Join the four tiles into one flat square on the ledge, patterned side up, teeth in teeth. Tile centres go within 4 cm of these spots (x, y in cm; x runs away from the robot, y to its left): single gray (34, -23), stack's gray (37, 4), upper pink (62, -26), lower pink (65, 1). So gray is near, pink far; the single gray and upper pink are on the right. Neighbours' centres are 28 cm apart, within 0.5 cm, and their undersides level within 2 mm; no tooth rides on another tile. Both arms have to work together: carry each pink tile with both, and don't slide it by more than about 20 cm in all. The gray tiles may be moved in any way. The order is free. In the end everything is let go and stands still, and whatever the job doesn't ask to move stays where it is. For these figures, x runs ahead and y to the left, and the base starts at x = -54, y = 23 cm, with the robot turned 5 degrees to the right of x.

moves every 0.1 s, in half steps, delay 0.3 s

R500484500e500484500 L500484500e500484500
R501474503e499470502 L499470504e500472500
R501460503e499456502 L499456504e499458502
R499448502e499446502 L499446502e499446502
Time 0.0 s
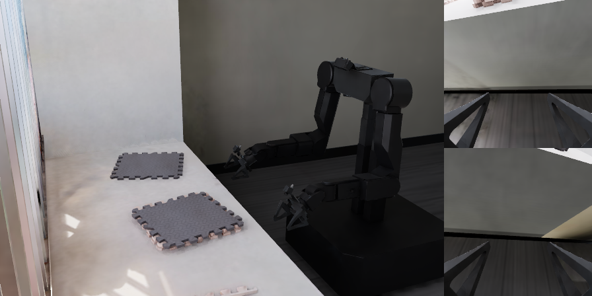C520 R506717772418555480466483592099e613690818 L553714643425553461462514591100e665691680

R499440502e499436502 L499438504e499438502
R499432502e499430502 L499430504e500430500
R501424498e500422500 L497422503e499422502
R499416497e500414500 L496414500e499414502
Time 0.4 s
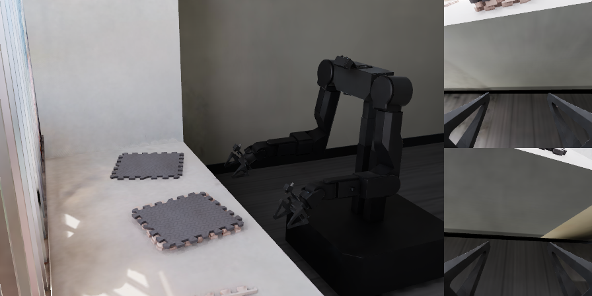C520 R506715772419555481466483592099e613689818 L553712643425553461462514591100e665689680

R498416499e502406501 L496414500e499406502
R498424499e503404499 L496420500e499406502
R498436499e503412497 L497434503e500412506
R501450498e504418495 L497446503e499418508
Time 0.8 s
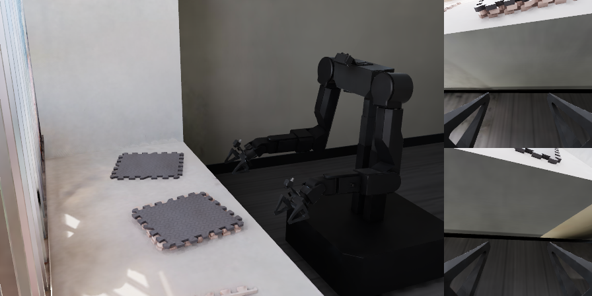C520 R506709772419556481467483593099e613685818 L553706642426554461461514591100e665686679

R500456500e504424495 L497454503e499424508
R500464500e502430494 L495458502e497430507
R502468501e502436494 L497464503e497436507
R503474503e503442497 L499466504e498442506
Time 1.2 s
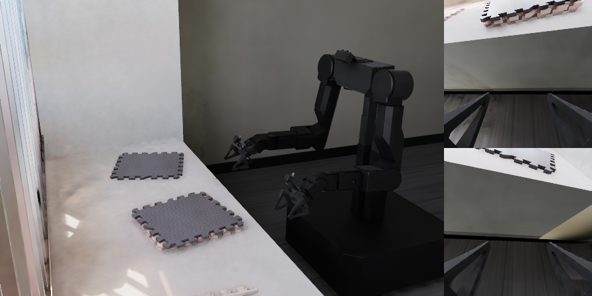C520 R506705772418554481467483593099e613682819 L553702642425553460462514591100e665683679

R501468503e501448496 L499464504e498448506
R499468502e501454498 L499464504e498454506
R499466502e501458498 L496466505e498460506
R499470502e501464498 L499470504e499466504
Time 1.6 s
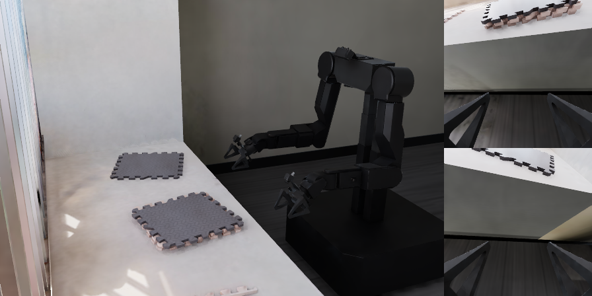C520 R506704772419555481466482592099e613679819 L553701642425553461462514591100e665680679

R499476502e503470499 L499476504e499472504
R500480500e501476498 L499480502e499478504
R499486502 L497486501
R500492500 L497492503
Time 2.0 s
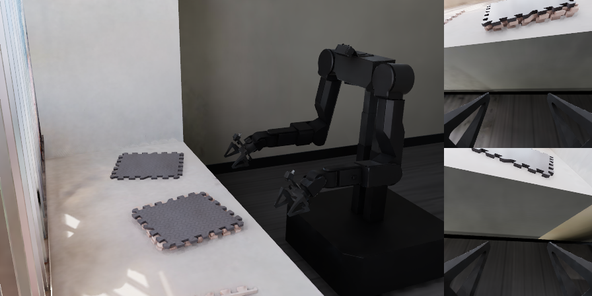C520 R506702772419555481466482592099e613676819 L553699642425554461462514592100e665677679

R500496500 L499496502
hold
hold
R505492498498504499500 L508492501502500501500
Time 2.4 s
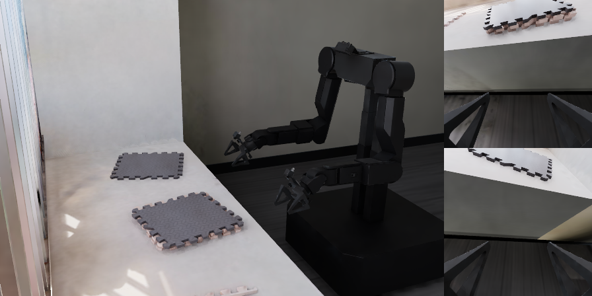C520 R505700772419555481466482592099e613674819 L553697643425554461462514592100e665675679

R511484493498506495500 L518484503505498498500
R525462480491514490500 L546462503508498495500
R535436470486522491500 L567446504513498494500
R542424463485524490500 L579432500513496494500
R546426464485522490500 L581426490509496493500
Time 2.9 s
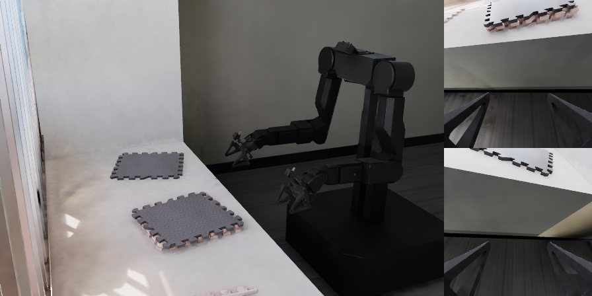C520 R508700772422560485470484594099e614675815 L557696644428559464462511592100e667675680

R544428470486522491500 L576422492508496495500
R544428470485524490500 L574426496510496495500
R530440471487516495500 L557442496505498498500
R516452476489508500500e486498491 L538458491500498500500
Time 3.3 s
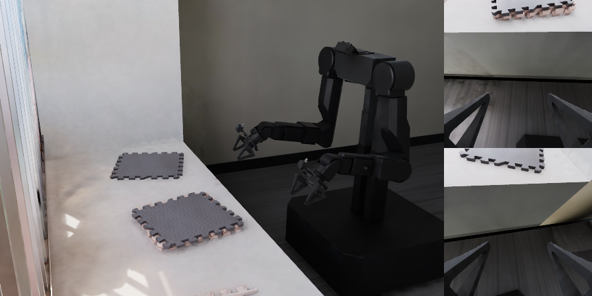C520 R515690767426567493484493599099e618677806 L570687645434568469461504592100e675675680

R502468488495504502500e479496511 L519478494
R493472491500498506500 L508488495
R493478495 L506496496
R494480493 L506498496
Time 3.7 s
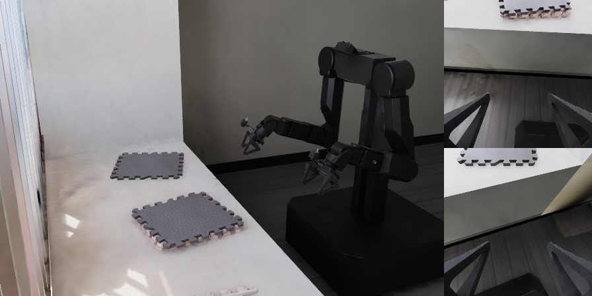C520 R522684763431572497496500600099e620678798 L580678645436572471459500591100e680674680

R494480493 L506498496
R494480493 L506496496
R495484496 L503496497
R498490499 L501496498
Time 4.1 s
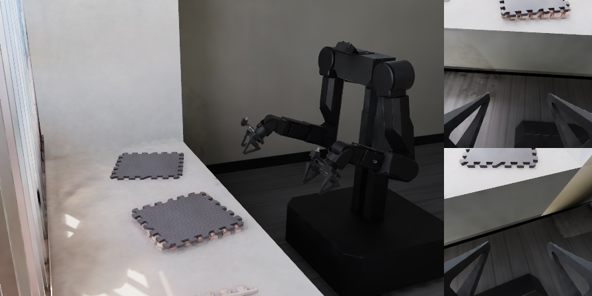C520 R522684763430572497496500600099e619678799 L580678645436572471459500591100e681673680

R499496502
hold
hold
hold
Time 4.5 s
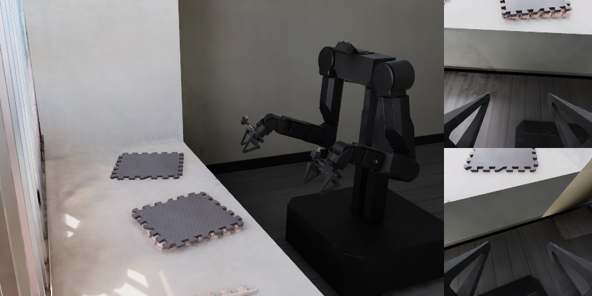C520 R521682762429571496496501600099e618678799 L580678645436572471459500591100e681673679

hold
B505500500
B510501501
B515502500
B519502500
B520503500
B520503500
B520504500
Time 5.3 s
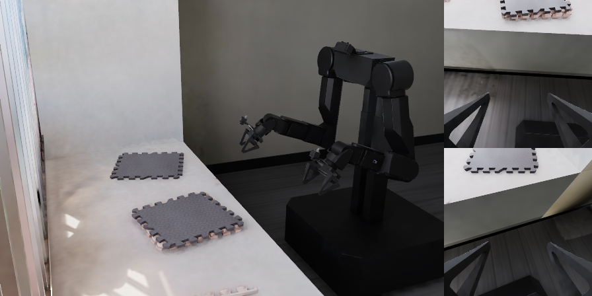C520 R520682762429571497496501600099e617678798 L579678644436572471459500591100e680673679

B520504500
B520504500
B520504500
B520504500
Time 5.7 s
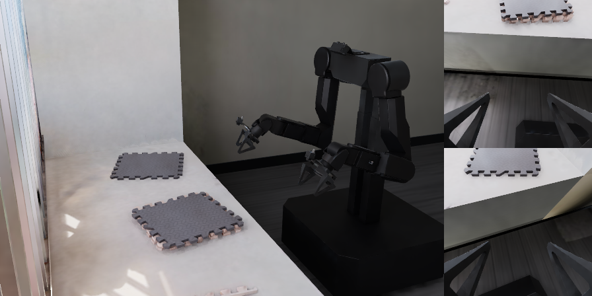C520 R515682760429571497496501600099e612678796 L574678642436572471459500591100e675673676

B520504500
B520504500
B520504500
B520504500
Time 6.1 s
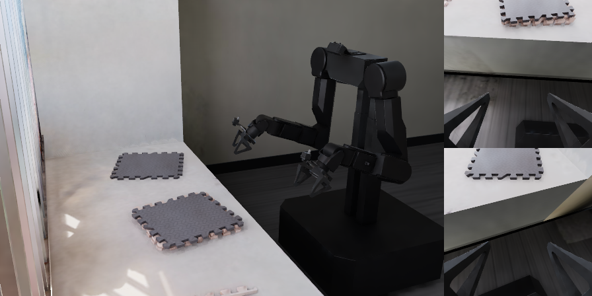C520 R511682757429571497496501600099e608678794 L570678640436572471459500591100e671673674

B520504500
B520504500
B520504500
B520504500
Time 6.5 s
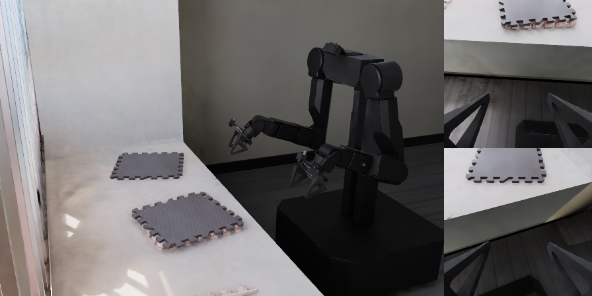C520 R506682755429571497496501600099e603678791 L565678637436572471459500591100e666673672

B520504500
B520504500
B520504500
B520504500
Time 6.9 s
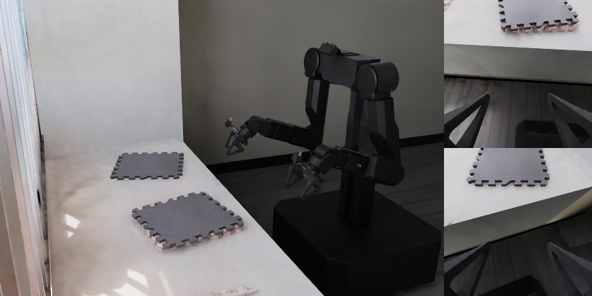C520 R502682752429571497496501600099e599678789 L561678635436572471459500591100e662673669

B520504500
B520504500
B520504500
B520504500
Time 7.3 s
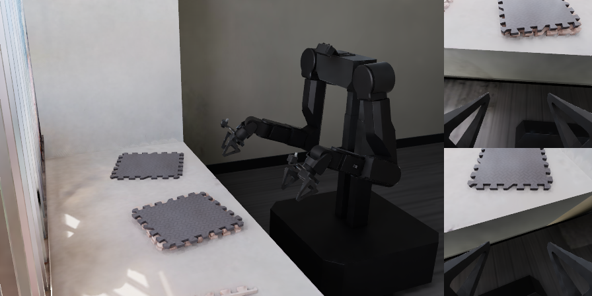C520 R498682750429571497496501600099e595678787 L557678633436572471459500591100e658673667

B520504500
B520503500
B520503500
B520504500
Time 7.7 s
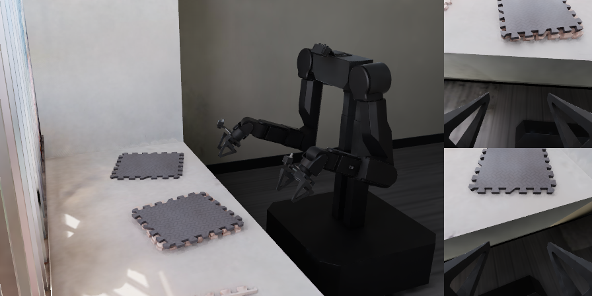C520 R494682748429571497496501600099e591678784 L553678631436572471459500591100e654673665

B520504500
B520504500
B520504500
B520504500
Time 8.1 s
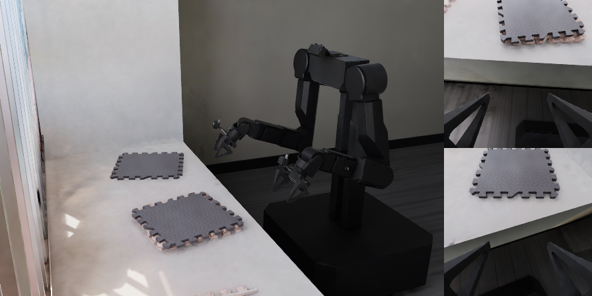C520 R489682746429571497496501600099e586678782 L548678628436572471459500591100e649673662

B520504500
B520504500
B520504500
B520504500
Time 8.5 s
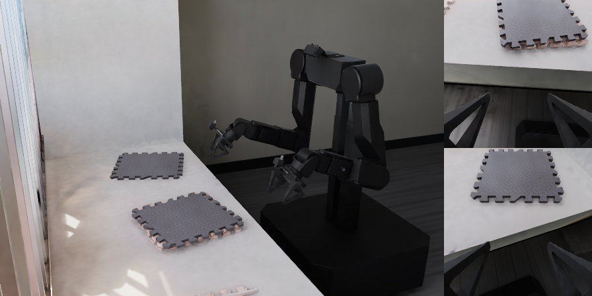C520 R485682743429571497496501600099e582678780 L544678626436572471459500591100e645673660

B520504500
B520504500
B520504500
B520504500
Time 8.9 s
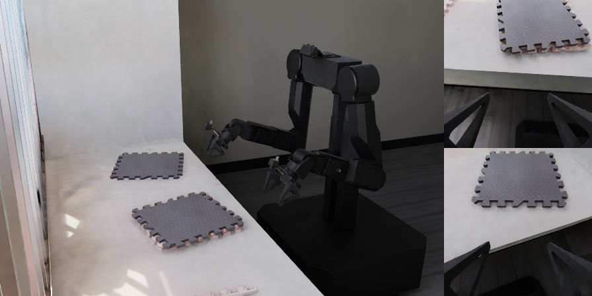C520 R481682741429571497496501600099e578678778 L540678624436572471459500591100e641673658

B520504500
B520504500
B520504500
B520504500
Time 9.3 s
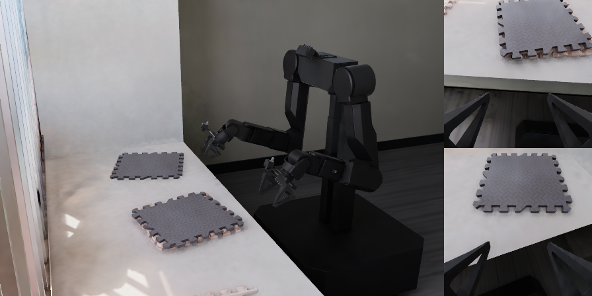C520 R477682739429571497496501600099e574678775 L536678621436572471459500591100e637673656

B520504500
B520504500
B520504500
B520504500
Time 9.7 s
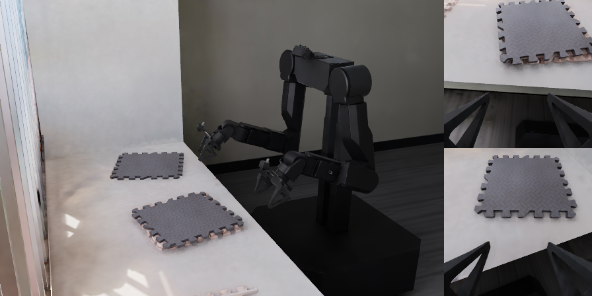C520 R473682736429571497496501600099e570678773 L532678619436572471459500591100e633673653

B520504500
B520504500
B520503500
B520503500
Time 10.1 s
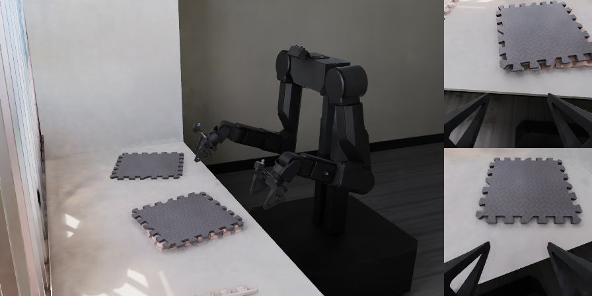C520 R468682734429571497496501600099e565678770 L527678616436572471459500591100e628673651

B520504500
B520504500
B520504500
B520504500
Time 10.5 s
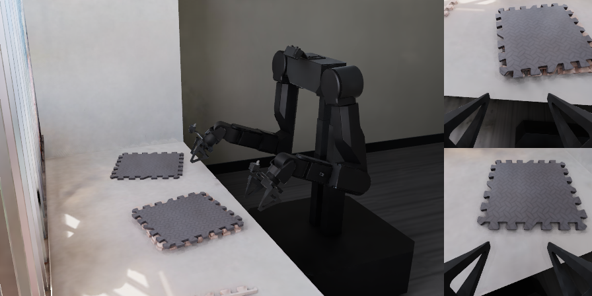C520 R464682732429571497496501600099e560678768 L523678614436572471459500591100e624673648

B520504500
B520504500
B515503500
B510503500
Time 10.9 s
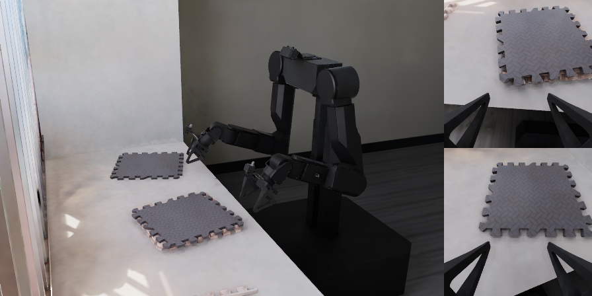C520 R460682730429571496496501600099e557678766 L519678612436572471459500591100e620673646

B505502500
hold
hold
hold
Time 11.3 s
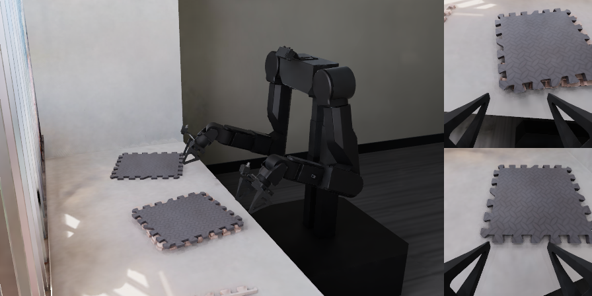C520 R456682728429571497496501600099e553678764 L515678610436572471459500591100e616673644

R498500499500500500460 L498500499500500500460
R498502499500500500460 L496502499500500500460
R496510499501500498460 L494508498500502500460
R494518498501500498478e486496520 L491516496500502500478
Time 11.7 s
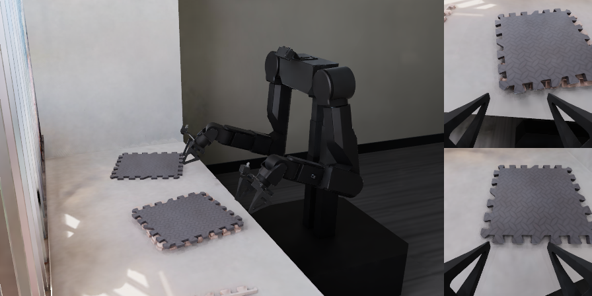C520 R456682728429571496496501600085e553678764 L515678610436572471459500591086e616673644

R491524496501500498494e483496523 L491520496501500498494
R488528498 L489520496
R489528494 L486518497
R490524492 L484518498
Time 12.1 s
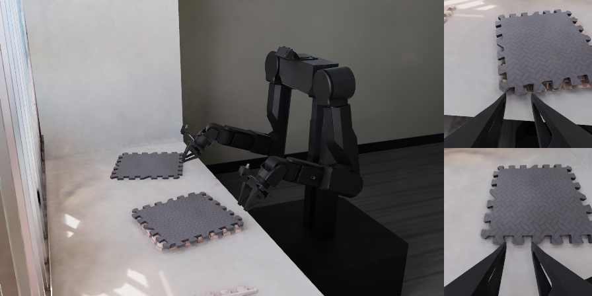C520 R456683728429570497496501600042e552677765 L515680609436571471459500591043e616673644

R491520495 L489516500
R491514495e484496509 L490510503
R493514495e482494513 L493510502
R493516495 L493514502
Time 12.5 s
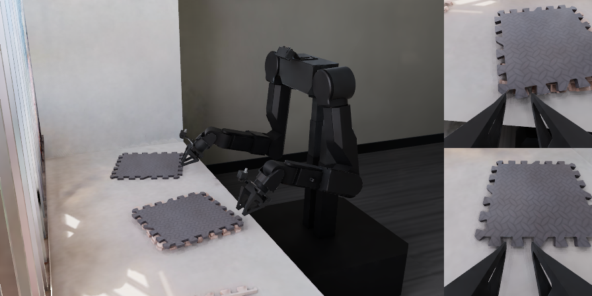C520 R455687728429570497496500600042e551677767 L513683608436571471459500591043e616673644

R495518496 L495516502
R498520495 L496516505
R499520497 L498518506
R500522496 L497518507
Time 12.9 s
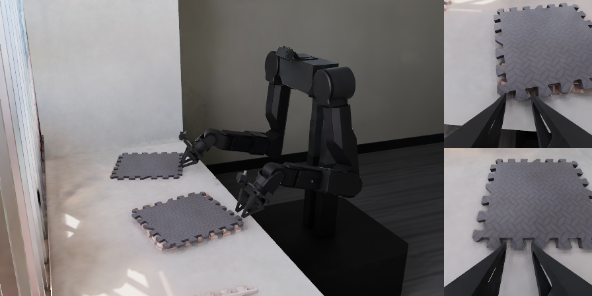C520 R454688727429570497496500600042e550677769 L513685608436571471459500591043e615673644

R501522496 L499518508
R503518497e493496508 L499512508
R503514497e493496508 L499510508
R501510498 L499510508
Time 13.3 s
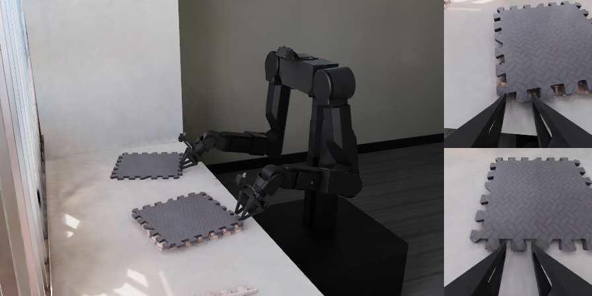C520 R453690727428570497496500600042e550677769 L512686607436571470459501591043e615673644

R500510500 L499510508
R500510500 L499508508
R500510500 L499506508
R500506500 L500502506
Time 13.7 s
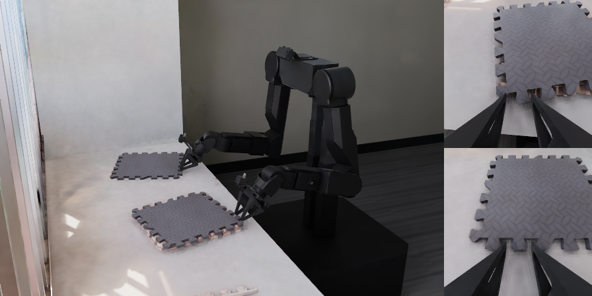C520 R454691727429570496496501600042e549677770 L512687607436571470459501591043e615673644

hold
hold
hold
hold
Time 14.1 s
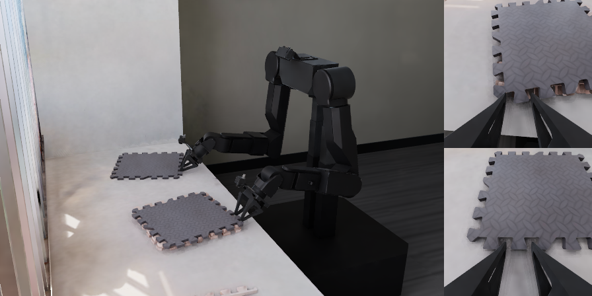C520 R454692727429571497496500600042e549677770 L512688608436571471459501591043e615674645

hold
R498498499 L500502504
R496498499 L501504509
R496498499 L502504507
R496496499
R498496499499502502460 L499496497499500502460
R500498500500502500460 L499496497499500502460
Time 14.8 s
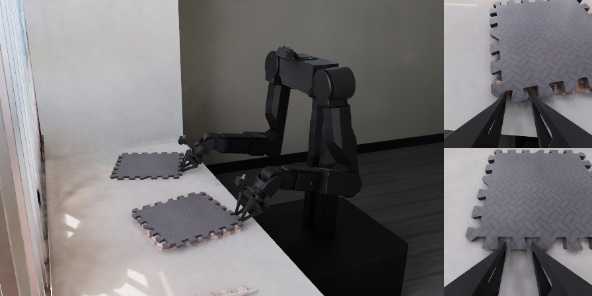C520 R454693727430571497496500600042e549677770 L512689609436571471459501591043e615674645

R501500498500500500472 L501498498500500500472
R501498498500500500476 L501498498500500500477
R501500498500500500476 L501498498500500500477
R501498498500500500476 L501498498500500500477
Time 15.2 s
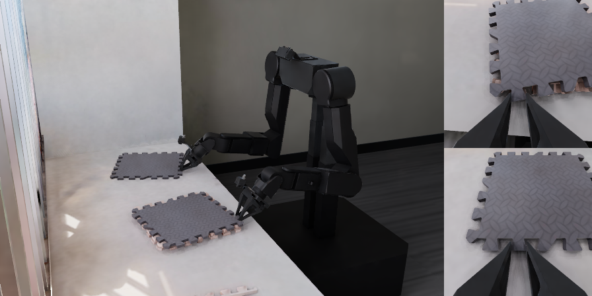C520 R453692727429571497496500600025e549677770 L512689609436571471459501591024e616674646

R500496500 L501486498
R500492500 L501478498
R500492500 L499478497
R500490500 L494474498
R500488500 L494470498
R500486500 L494468498
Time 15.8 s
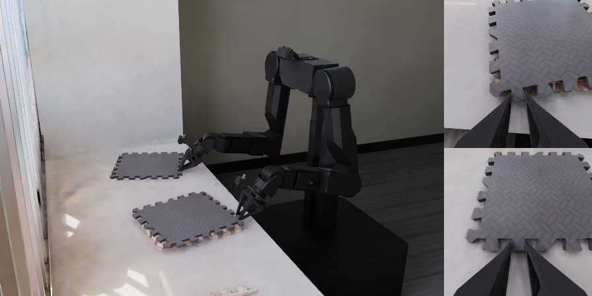C520 R453692727429571497496500600025e549677770 L512688610437572471460501591024e616674646

R503486499e494496511 L493466495
R502486501e493496512 L491462495
R499484502 L489460494498500506490
R499486502 L488462491497500507490
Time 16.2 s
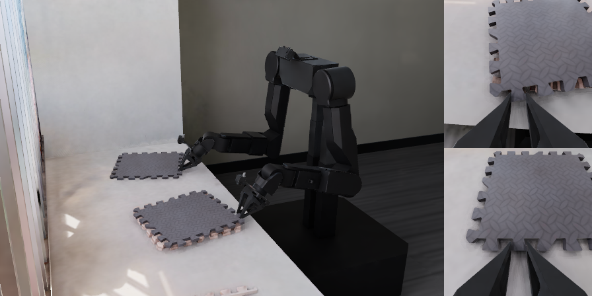C520 R453692727430571497496500600025e548677770 L513687611438573472460501592024e615674646

R499486502 L490468492497500507490
R499486502 L493474491
R499486502 L493476491
R500488500 L493476491
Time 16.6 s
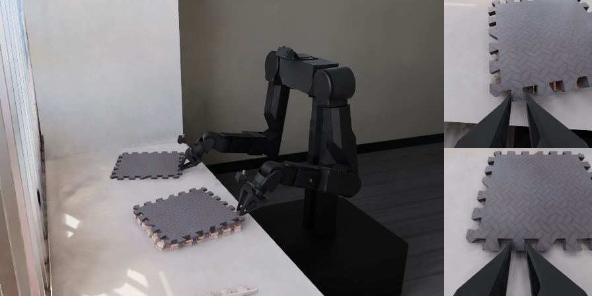C520 R453692727430572498496500600025e547676771 L513685611438573473460500592024e615674645

R500492500 L493476491
R500496500 L495480492
L498488495
L499494497
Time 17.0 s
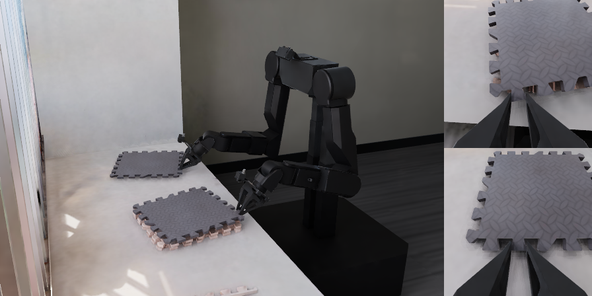C520 R453691727430571497496500600025e547676771 L512684611437573472460500592024e615674645

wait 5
R503496508 L497496514
R505494515500498500490 L496494528500502500490
R510490536499492502490 L486494570500508500490
R518494554500490500490 L478500609500510500490
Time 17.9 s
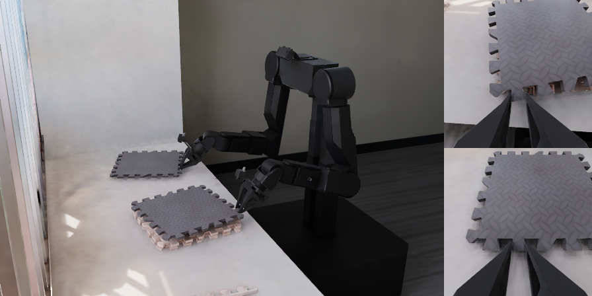C520 R453690727429571497496500600025e547676773 L512682610436571471459500591024e614674645

R521500574503494499490 L475504634504512501490
R518500571503494499490 L481508634506512500490
R515498568502492501490 L484508625505510498490
R517498568502492501490 L482506624504512500490
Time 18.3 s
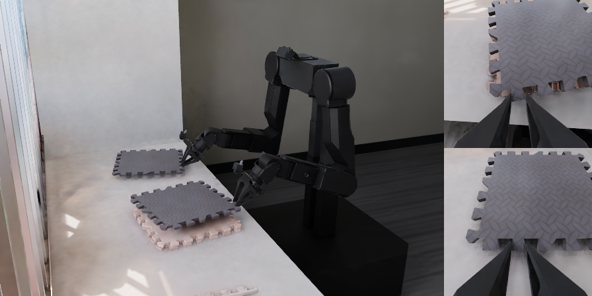C520 R455689732430571491489502599025e549675779 L509680620435570471462503592024e612675650

R518500571502492501490 L482504626504512500490
R517500567502492501490 L484508625503510499490e490502548
R518500571504494501490 L481506628504510500490e487500540
R517498568502492501490 L481508628501514498490
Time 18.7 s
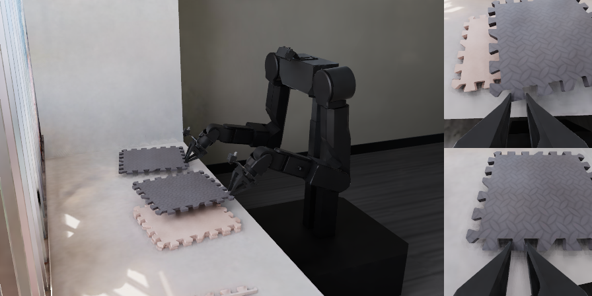C520 R459689744431571484479502598025e554672794 L505680644433570476469503595024e608678663

R518500569502492501490 L483512628503512497490
R516498570504492501490 L483516633506512496490e477498543
R516500570504494500490 L485520629506512496490e475498527
R516502570503494499490 L482524626500516496490
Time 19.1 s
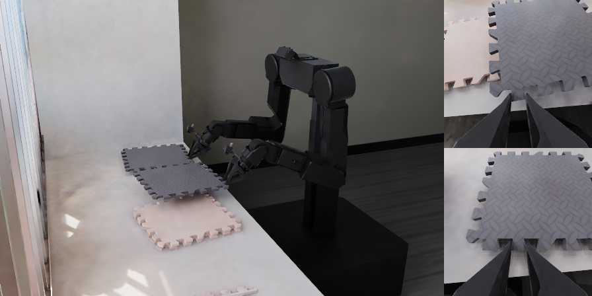C520 R462689755432570479472502596025e559666807 L500679665431569479474503597024e605678670

R512502554502496501490 L485530590500510496490
R509506544504498500490 L487532572503508497490e480498503
R504506523 L498534538e485500471
R501506520 L499530519494506498490
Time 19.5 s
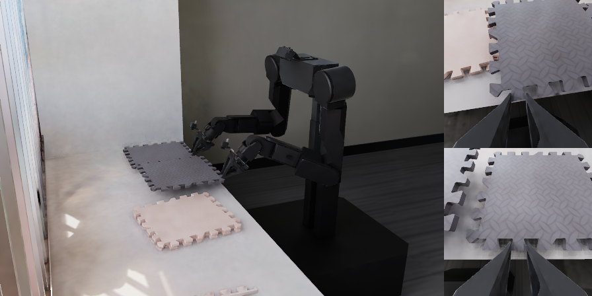C520 R464688764434570475466502594025e562661816 L498682684430570485479501598024e602678675

R501514515 L500524506
R501520513 L503522510e491500473
R503524514 L505522510e488500465
R505526515 L501518509496506499490
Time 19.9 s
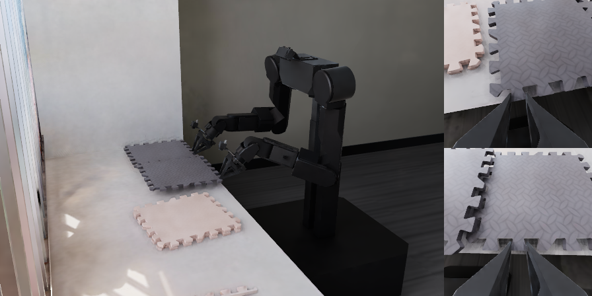C520 R465688766434570474464501593025e564658819 L496686690430570486481500598024e599678674

R504522512 L503514510
R505518510 L505512510
R505516510 L503510508
R505514510 L505510508
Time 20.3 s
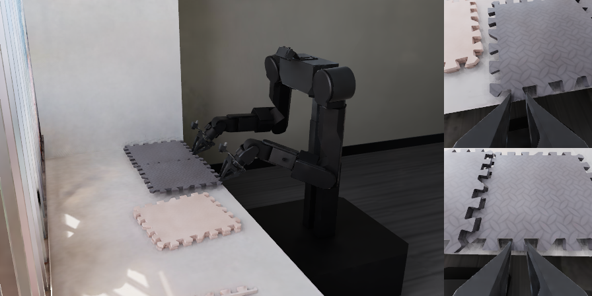C520 R464689767433569474464501593025e564658819 L496688690430570486481500598024e598678669

R505514510 L505510508
R505512508 L503508508
R504508506 L503506508
R500502504 L502502505
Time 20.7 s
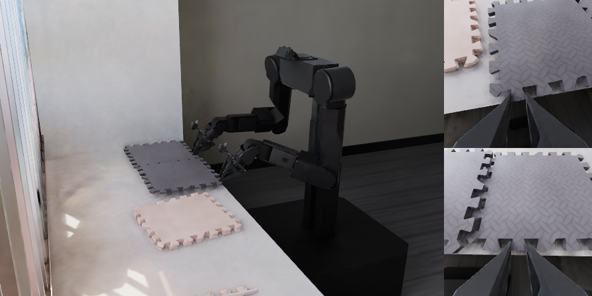C520 R465690767433570474464501593025e564658819 L496689690430570486481500598024e598678669

L503502503
L501500503
hold
hold
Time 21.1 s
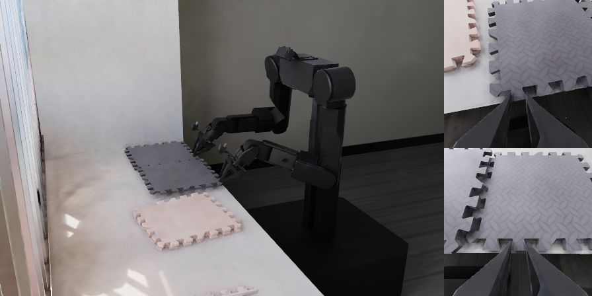C520 R465691768434571475465500594025e564658819 L496689690430570486481500598024e598678670

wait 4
R501500498 L502488507501500496490
R501502498 L501480513502500494490
L496486509501500496490
R499498497 L493500508503500497490e474498477
L492502503503500497490e472496468
L489498496497504497490
R499496497 L493500491
